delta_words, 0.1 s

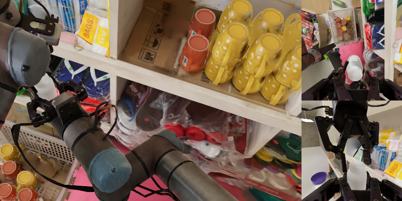R -200 707 408, -59 28 76, 79 0 61, 50. L -200 666 405, 23 97 -10, 46 -1 89, 58. Camera 854, 7 88 47, 100 -8 0

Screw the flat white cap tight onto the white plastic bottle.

R right 0 close 39 L right 1 up 1 tipnear 7 ccw 6 tipright 13 close 1
